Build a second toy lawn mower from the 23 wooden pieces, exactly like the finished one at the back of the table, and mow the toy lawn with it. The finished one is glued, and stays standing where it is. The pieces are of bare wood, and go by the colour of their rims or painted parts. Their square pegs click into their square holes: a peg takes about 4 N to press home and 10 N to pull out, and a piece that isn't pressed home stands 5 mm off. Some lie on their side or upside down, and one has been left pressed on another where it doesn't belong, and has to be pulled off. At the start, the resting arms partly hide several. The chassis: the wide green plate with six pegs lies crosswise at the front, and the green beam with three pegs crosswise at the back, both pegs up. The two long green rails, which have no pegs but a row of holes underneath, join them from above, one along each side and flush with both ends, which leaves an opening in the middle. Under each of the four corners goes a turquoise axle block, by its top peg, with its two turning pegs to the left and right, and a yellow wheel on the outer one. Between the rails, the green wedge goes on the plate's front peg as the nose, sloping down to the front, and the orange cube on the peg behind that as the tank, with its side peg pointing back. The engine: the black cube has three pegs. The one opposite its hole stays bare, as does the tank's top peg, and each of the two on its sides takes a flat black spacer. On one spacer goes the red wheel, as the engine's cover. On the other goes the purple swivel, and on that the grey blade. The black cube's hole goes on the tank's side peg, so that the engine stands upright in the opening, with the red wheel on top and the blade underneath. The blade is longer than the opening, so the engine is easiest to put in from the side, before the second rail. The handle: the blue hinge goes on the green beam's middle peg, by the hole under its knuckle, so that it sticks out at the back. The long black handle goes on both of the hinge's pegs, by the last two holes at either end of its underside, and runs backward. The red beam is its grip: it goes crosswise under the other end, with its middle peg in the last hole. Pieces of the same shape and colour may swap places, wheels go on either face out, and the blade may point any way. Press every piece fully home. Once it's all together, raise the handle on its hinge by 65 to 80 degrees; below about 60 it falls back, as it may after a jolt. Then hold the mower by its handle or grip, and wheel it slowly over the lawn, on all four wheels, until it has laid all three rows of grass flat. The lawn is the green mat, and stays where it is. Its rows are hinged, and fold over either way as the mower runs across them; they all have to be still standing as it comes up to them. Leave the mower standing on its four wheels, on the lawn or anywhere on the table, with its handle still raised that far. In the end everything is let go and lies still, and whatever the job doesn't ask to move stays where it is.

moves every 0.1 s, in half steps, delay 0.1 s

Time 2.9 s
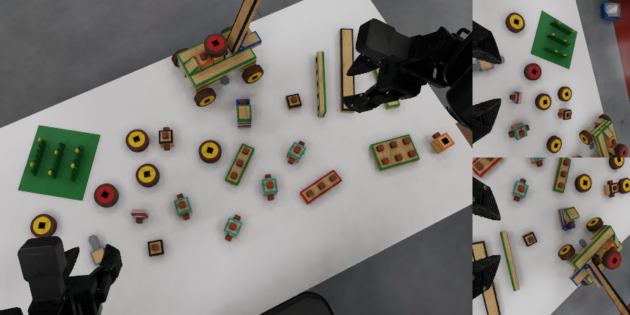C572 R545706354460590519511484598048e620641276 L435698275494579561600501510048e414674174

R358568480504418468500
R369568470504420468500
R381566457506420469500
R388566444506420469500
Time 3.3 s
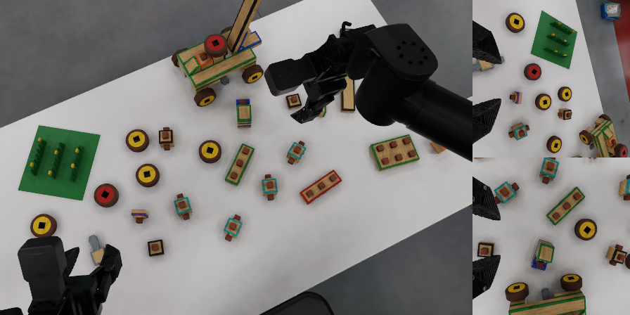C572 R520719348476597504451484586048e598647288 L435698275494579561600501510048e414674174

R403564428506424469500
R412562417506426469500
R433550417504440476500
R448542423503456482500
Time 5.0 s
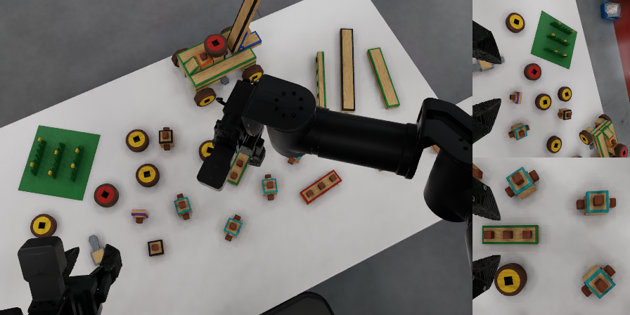C572 R499738328499600501409499542048e575652291 L435698275494579561600501510048e414674174

R505560495
R501544496
R501530494
R499516496
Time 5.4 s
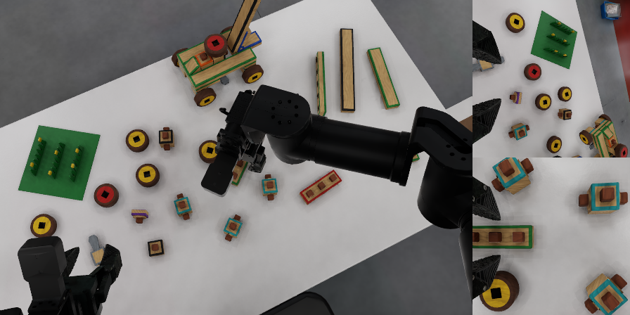C572 R500746328499600501410499543048e574655290 L435698275494579561600501510048e414674174

R501512496
R500506498498498500460
R500504498498498500460
R499502498500500500460
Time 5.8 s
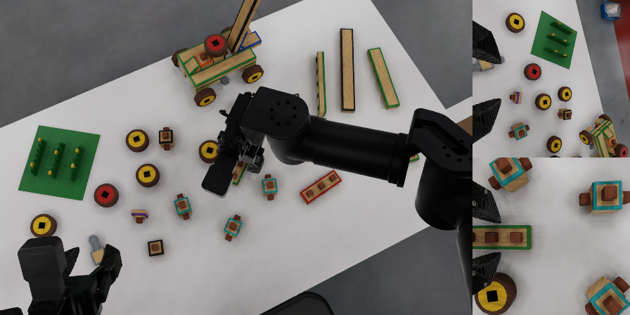C572 R500747328500600500409500542031e573655290 L435698275494579561600501510048e414674174

R499502498500500500470
R499500498500500500470
R500500498500500500470
hold
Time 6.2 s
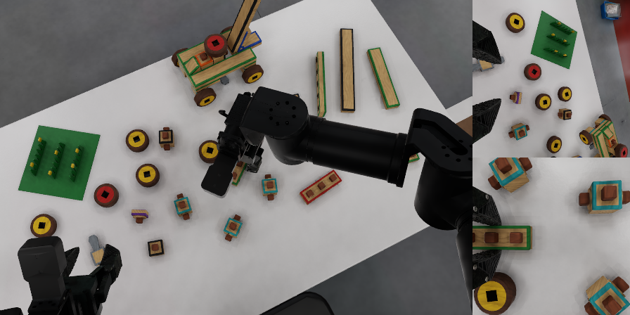C572 R500747328499600500409499542031e573655290 L435698275494579561600501510048e414674174

hold
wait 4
R502472500500496500490
R504442501500492500490
R521426514500470502490
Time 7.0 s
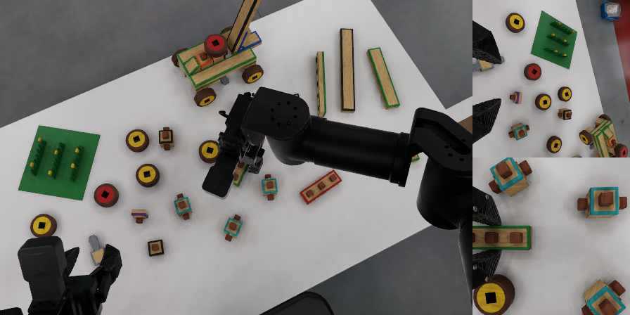C572 R501743327500600500408500540031e575653291 L435698275494579561600501510048e414674174

R543430524501448502490
R565448529502444500490
R567462521502444500490
R548484490502460499490
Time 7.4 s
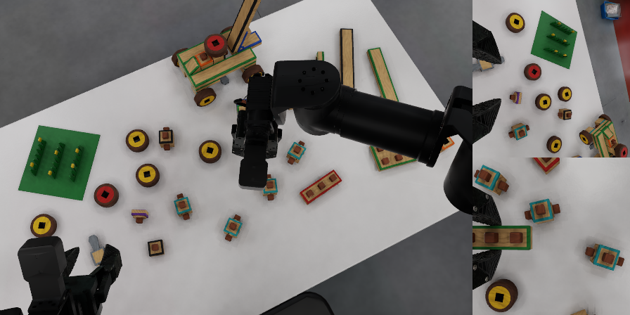C572 R510732329499600499400499500031e583646293 L435698275494579561600501510048e414674174

R532500463502476499490
R510506461500486500490
R506506485
hold
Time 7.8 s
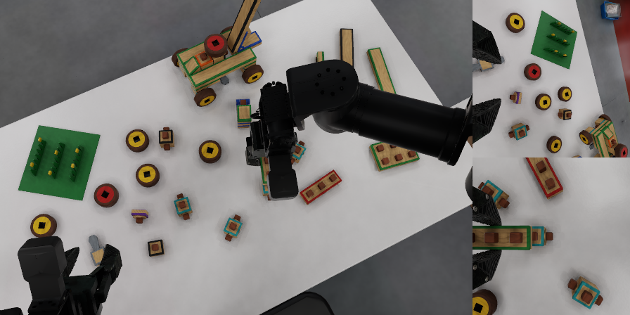C572 R514732325500600501401500490031e588644293 L435698275494579561600501510048e414674174

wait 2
R503500472
R507500448
R509502432
R511500435
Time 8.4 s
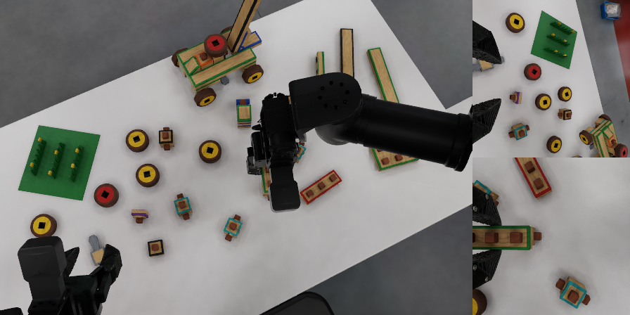C572 R515733317499600501401500490031e592645291 L435698275494579561600501510048e414674174

R510504437
R509508440
R505516464
R504522485
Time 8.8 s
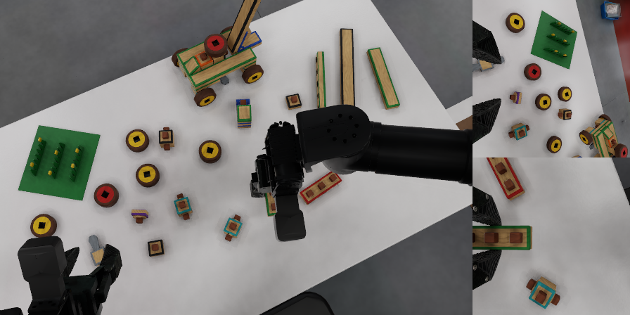C572 R516734306499600501401499489031e597647289 L435698275494579561600501510048e414674174

R500514498
R500506498
hold
hold
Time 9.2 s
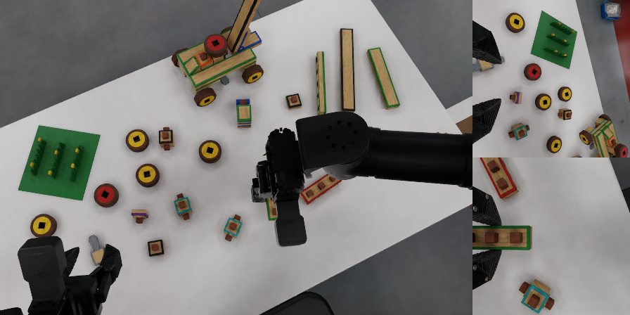C572 R517736306499600501401500489031e597647289 L435698275494579561600501510048e414674174

hold
R498500501
R498504501502502500490
R498506500
R501508496
R499508496
R499508498
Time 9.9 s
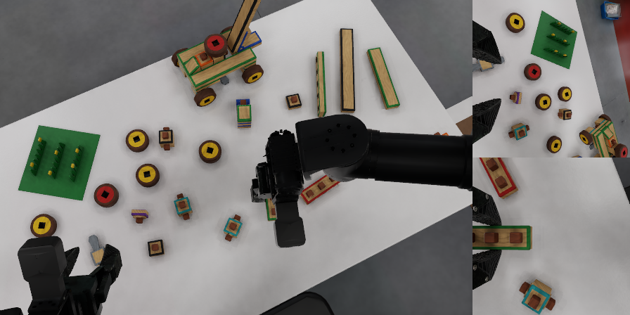C572 R517737306499600502400499490031e597648288 L435698275494579561600501510048e414674174

R498508500
R501508504
R503508503
R506508500
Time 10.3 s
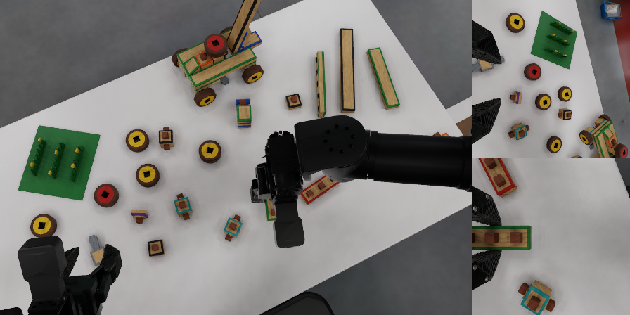C572 R516738306499600502400499490031e597648288 L435698275494579561600501510048e414674174

R505508495
R504508493
R501508494
R501510494
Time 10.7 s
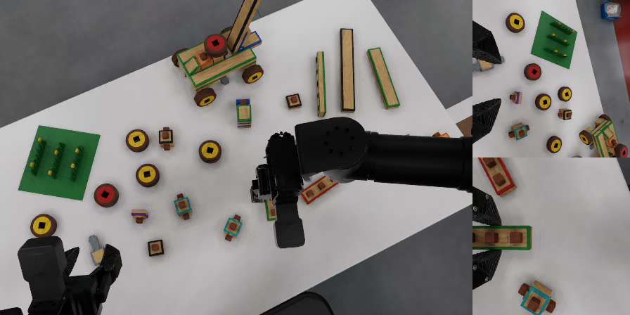C572 R516739306499600502400499490031e597649288 L435698275494579561600501510048e414674174

R501510496
R502508499
R502504499
R502500499
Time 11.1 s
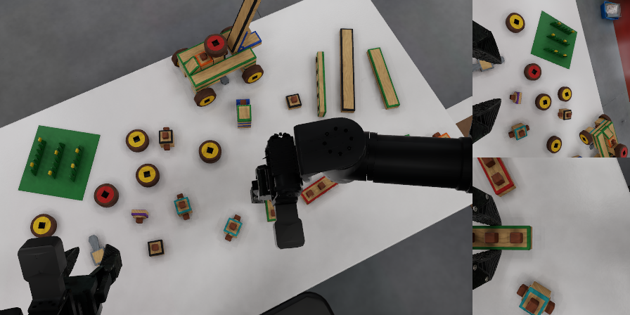C572 R516740306499600502401499490031e597648288 L435698275494579561600501510048e414674174

hold
hold
hold
hold
R500500500
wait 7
R503466503500504500490
R504432507500508500490
R519420548501526502490
R534430583501542502490
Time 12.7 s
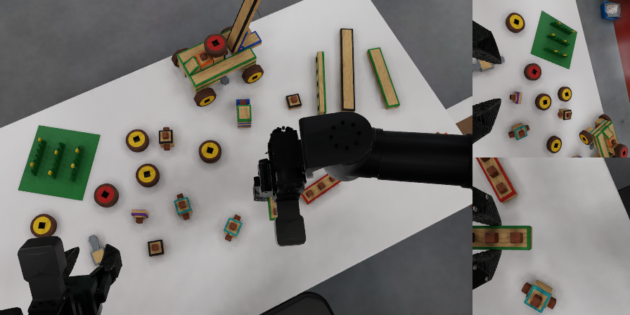C572 R518731308500600500400500498031e599646288 L435698275494579561600501510048e414674174

R556450613501550502490
R561464623501552502490
R565488624500554500490
R559502616500552500490
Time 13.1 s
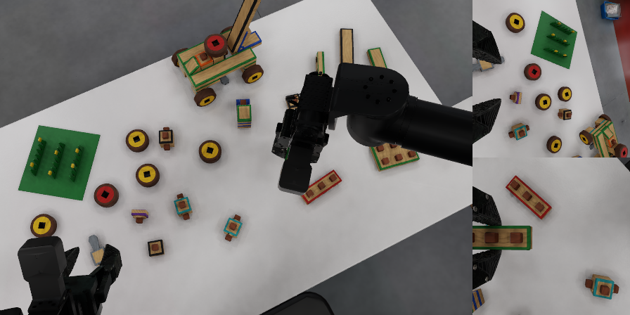C572 R531724331500600500406500534031e603642288 L435698275494579561600501510048e414674174

R536536575500538502490
R515560539500524502490
R504546507498510500490
R502518500
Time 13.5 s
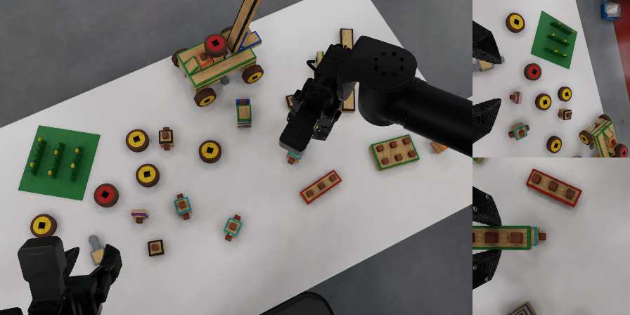C572 R536733341499600499414500552031e601644288 L435698275494579561600501510048e414674174

hold
hold
R498498501
R498498501
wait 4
R502508500
R502518499
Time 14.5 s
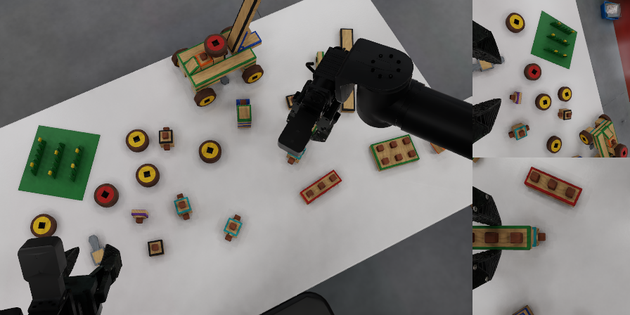C572 R536733341499600500415499552031e600645288 L435698275494579561600501510048e414674174

R503520497
R503518497
R502510500
R502504499
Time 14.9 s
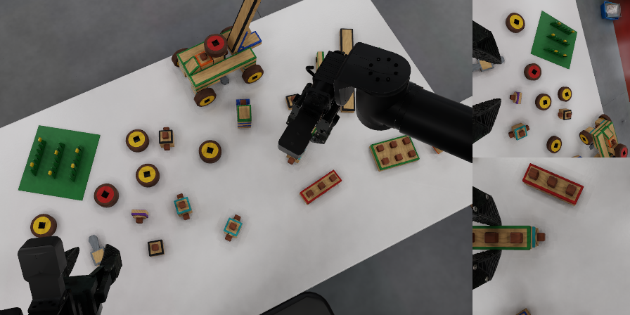C572 R536736341499600500415499552031e600645288 L435698275494579561600501510048e414674174

R500502498
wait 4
R500502500
R500506500
R500508500
R502508500
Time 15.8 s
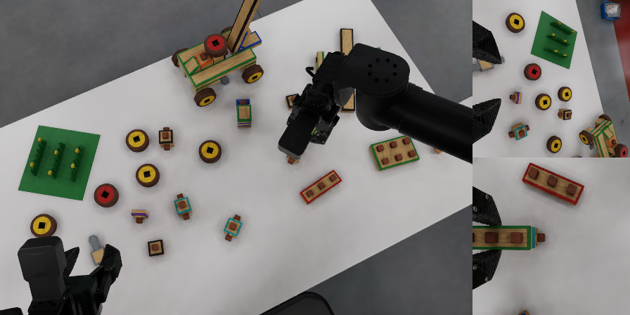C572 R537737341499600500415499552031e599646288 L435698275493579561600501510048e414674174

R501508502
R502508499
R501510494
R500510494
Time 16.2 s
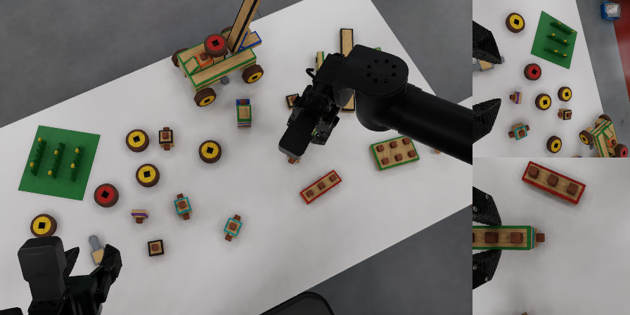C572 R537738341499600500414499552031e599646288 L435698275493579561600501510048e414674174

R498508493
R497508495
R497508497
R498510500
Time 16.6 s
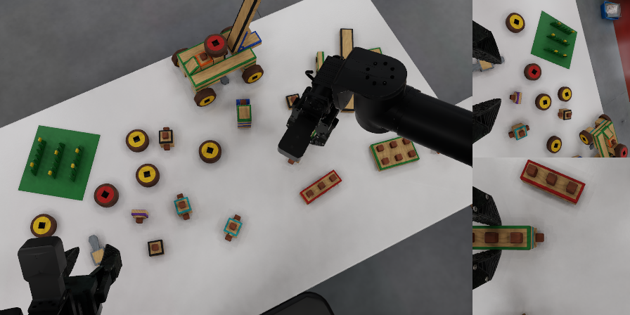C572 R537739341499600500415499552031e599647288 L435698275493579561600501510048e414674174

R502510500
R502508499
R501504496
R501502496
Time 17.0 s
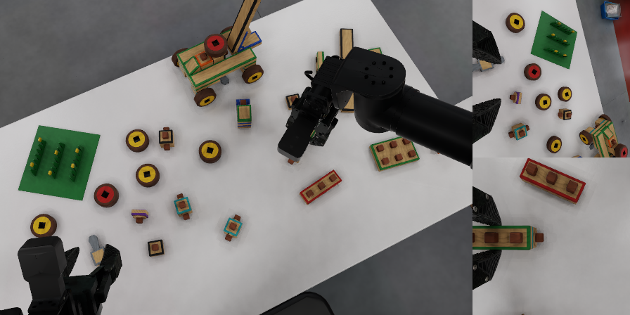C572 R536740341499600500414499552031e598647288 L435698275493579561600501510048e414674174

R501502496
R501504496
R501506496
R501508496
R501508496
R500500500
hold
R500500500
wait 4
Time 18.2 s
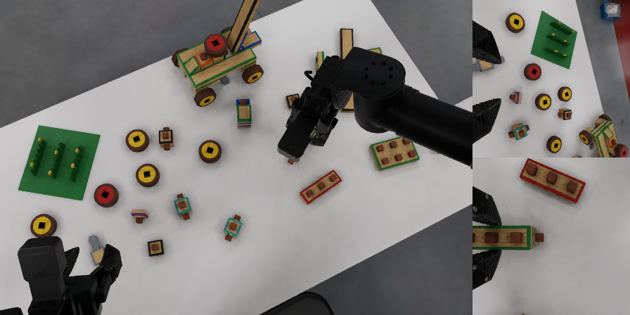C572 R536740341499600500414499552031e600646288 L435698275493579561600501510048e414674174

hold
R496472499500506508490
R492446500498512516490
R465432514497528534490
R440434524497542551490
R428430539498554555490
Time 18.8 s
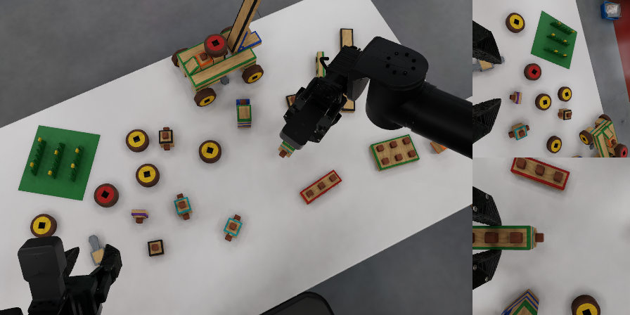C572 R528729343475597500428482567031e605645286 L435698275493579561600501510048e414674174

R425426549496560555490
R428422562495564550490
R440424571494566546490
R459432580494570540490
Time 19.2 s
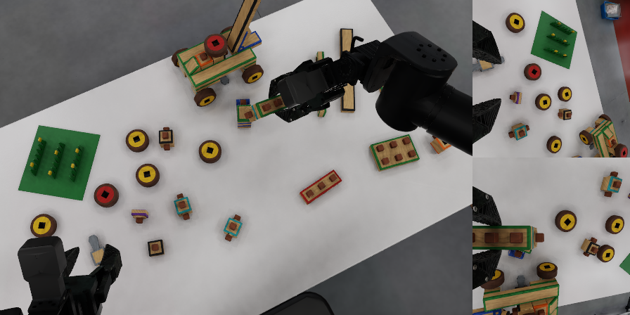C572 R515714356445582517477466591031e608646284 L435698275493579561600501510048e414674174

R473440582493572535490
R497456576489574528490
R512468567486576523490e461546498
R532490545480576515490e449554497
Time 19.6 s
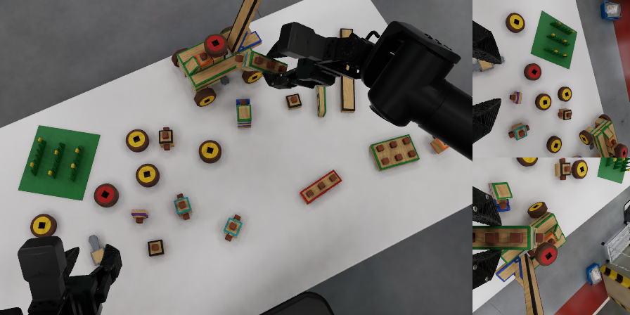C572 R516706372447574543535473590031e603652283 L435698275493579561600501510048e414674174

R540506521474576512490
R552526484467572502490
R555538454460570496490
R543534412453560490490
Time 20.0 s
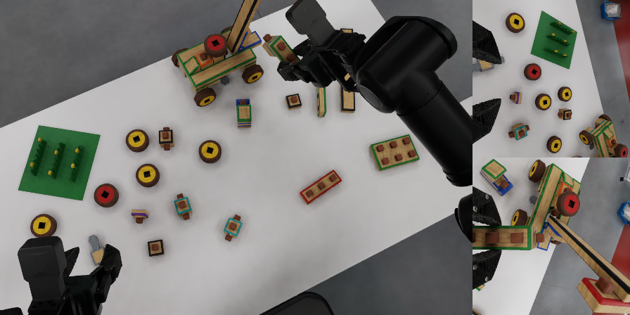C572 R528712370472583548577489563031e592660283 L435698275493579561600501510048e414674174

R543526381444554484490
R551528350433546472490e484462529
R554536316418542465490e511434538
R555570328416532464490e492440537
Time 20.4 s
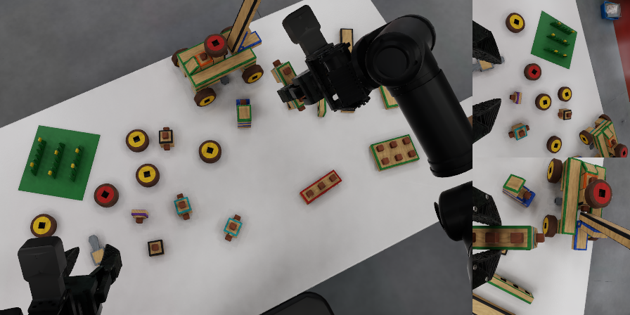C572 R526718356482592534585498552031e585659286 L435698275493579561600501510048e414674174

R568606348419526461490e468448537
R573626393437522465490e460468527
R559622449465516476490e464488513
R521562489490506491490
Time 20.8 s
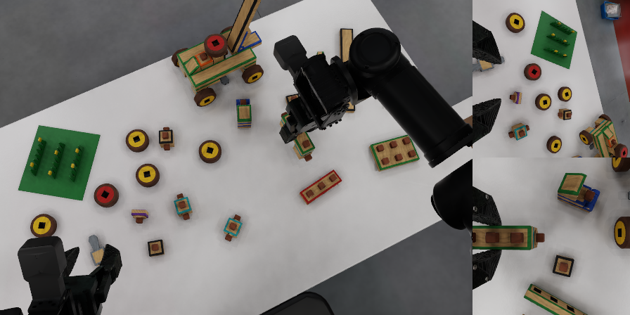C572 R535738337500600500590500543031e582655289 L435698275493579561600501510048e414674174

R498510501
hold
hold
hold
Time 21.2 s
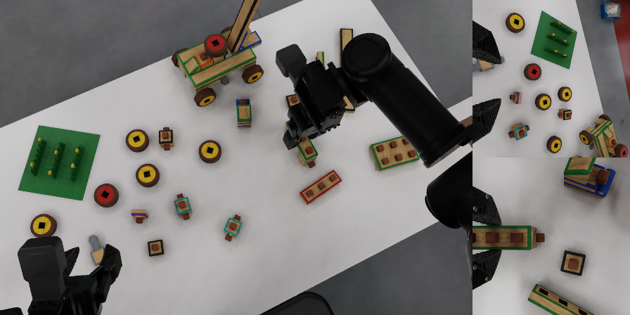C572 R535740337501600500591499542031e580655290 L435698275493579561600501510048e414674174

R498498500502498500517
R498498500502498500517
R500500500500500500515
R502500500500502500508
R500488502e514480508
